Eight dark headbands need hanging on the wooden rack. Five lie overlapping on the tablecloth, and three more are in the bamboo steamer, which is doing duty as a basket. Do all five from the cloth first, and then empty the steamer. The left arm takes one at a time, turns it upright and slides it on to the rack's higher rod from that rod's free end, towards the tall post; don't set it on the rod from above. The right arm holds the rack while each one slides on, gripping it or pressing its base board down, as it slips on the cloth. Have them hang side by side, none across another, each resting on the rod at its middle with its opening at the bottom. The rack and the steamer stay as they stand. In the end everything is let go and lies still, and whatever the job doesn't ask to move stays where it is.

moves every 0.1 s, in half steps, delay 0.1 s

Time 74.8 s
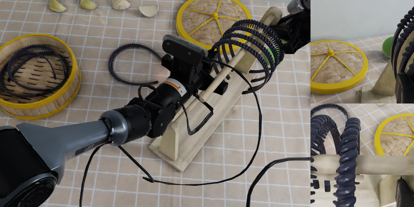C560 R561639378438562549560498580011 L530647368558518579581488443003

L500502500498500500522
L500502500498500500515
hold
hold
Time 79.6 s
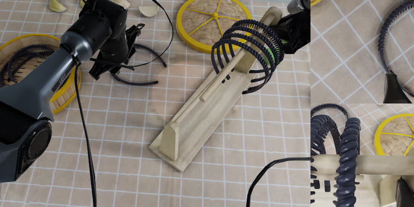C560 R561639378438562549560498580011 L477669374499597523563483576024

L486506500497494504500
L490506499
L492506499
L492504499
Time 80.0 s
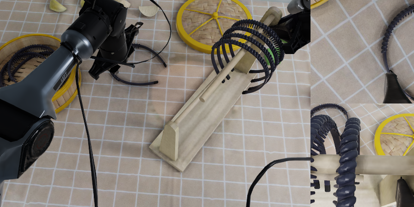C560 R561639378438562549560498580011 L476669374497598522561484578024

L492504499
L494504499
L494504499
L498504498
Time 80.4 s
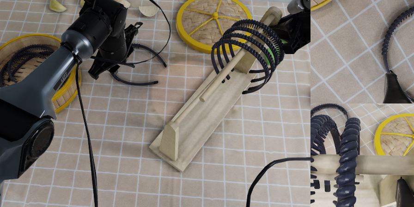C560 R561639378438562549560498580011 L476670374496598522560485578024

hold
L500502498
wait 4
L497528506494500503500
L494554513491502505500
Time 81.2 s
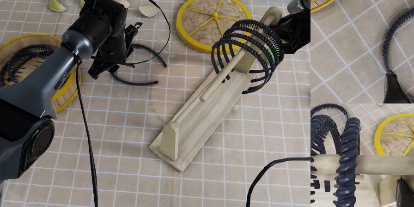C560 R561639378438562549560498580011 L476670374496598522560485578024

L494568517491502505500
L492568519492502503500
L496550519494500503500
L498534516
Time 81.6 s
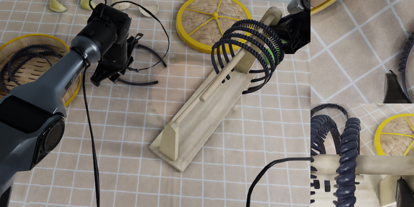C560 R561639378438562549560498580011 L474682376492599514561493579024

L501520512
L501514510
L501508510
L499508510
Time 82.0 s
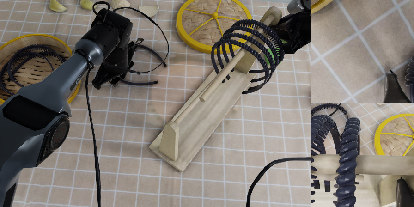C560 R561639378438562549560498580011 L474687376491599512561495579024

L501506510
L499504510
L499506508
L499506508
L499504508502502498476
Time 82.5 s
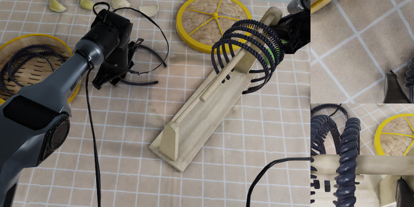C560 R561639378438562549560498580011 L474687376491599513561495579024

L499506508502502498476
L501506508502502498490
L503504506
L502504504
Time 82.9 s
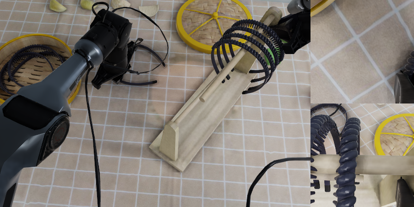C560 R561639378438562549560498580011 L474687377491599513561495579005

L502504504
L502490504
L502476500
L500462496502500498496
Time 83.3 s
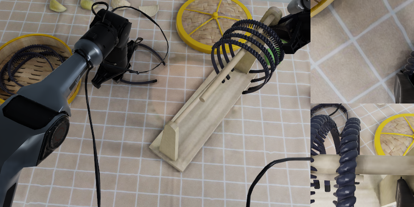C560 R561639378438562549560498580011 L474687378492599514561494579005

L499448494
L499426488508500497496
L498408484509500495496
L498406480509500495496
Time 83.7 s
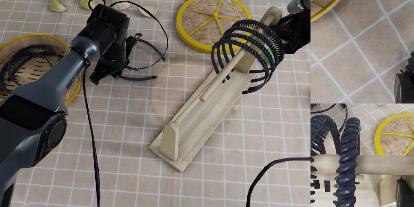C560 R561639378438562549560498580011 L473682378493598516561492579005

L497414478509500495496
L497432478506502497496
L498446480504502498496
L500462484
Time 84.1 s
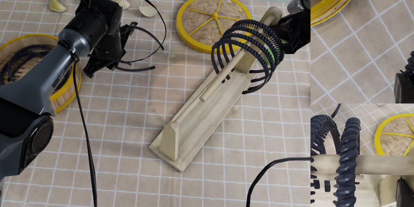C560 R561639378438562549560498580011 L473670376495598521561486578005

L500474486
L503482488
L503484490
L503484490
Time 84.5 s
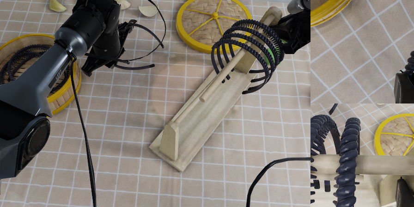C560 R561639378438562549560498580011 L472668375495597522561485578005

L501486492
L501490496
L500496498
hold
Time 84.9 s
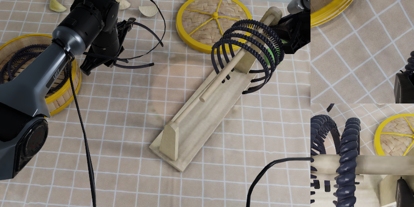C560 R561639378438562549560498580011 L472667375495597522561485578005

hold
hold
L506488503508508499496
L511478507516518500496
L517466510526528499496
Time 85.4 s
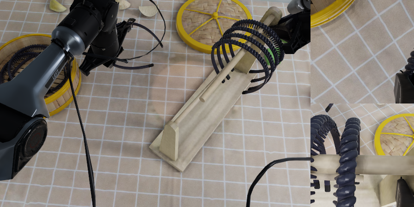C560 R561639378438562549560498580011 L472666374496597523563485576005

L524458513532534500496
L524454515534538502496
L522454515537538504496
L520454514537538506496
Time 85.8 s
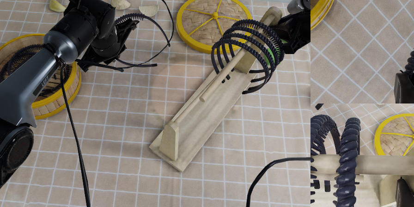C560 R561639378438562549560498580011 L475660375502593537575474561005

L520454512537538506496
L519454508537538506496
L521454506539538507496
L520454502539536507496
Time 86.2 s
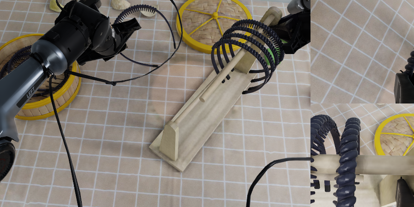C560 R561639378438562549560498580011 L477653375510585552586466539005

L522452497539536507496
L521452493539536509496
L521452489539536509496
L520452483541536509496
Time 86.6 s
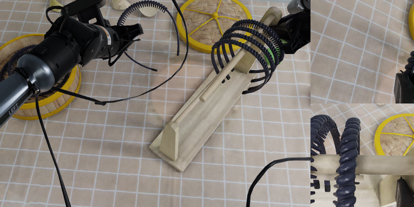C560 R561639378438562549560498580011 L479646374518574564592464515005

L520452481541536509496
L519452475541534509496
L521454471541534509496
L520454467541534509496
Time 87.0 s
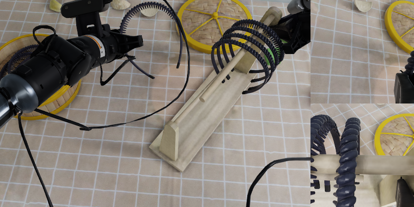C560 R561639378438562549560498580011 L481640370528562574594468491005

L520456463544534511496
L519456459543532509496
L519456455543530507496
L520458451545530507496
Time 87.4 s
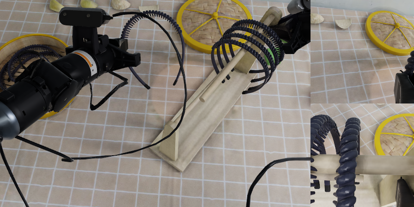C560 R561639378438562549560498580011 L483634363538547579592478469005

L520458447545530507496
L523460443545530507496
L523460441545530507497
L529462438547530504496
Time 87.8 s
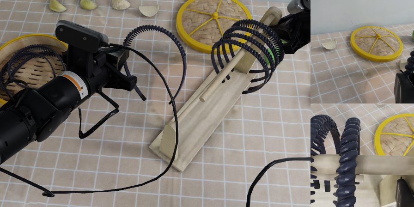C560 R561639378438562549560498580011 L485629354549531581587491451005

L533466438547528504496
L543470442547526502496
L548474448544524501496
L548482462538518499496
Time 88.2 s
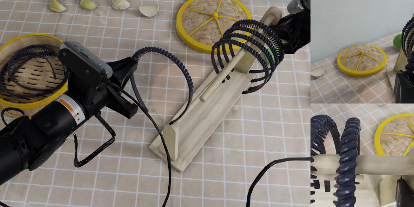C560 R561639378438562549560498580011 L490625345561514578577508437005

L547490474534512500496
L544510495527506503496
L541526509523502505497
L539538519517500506497
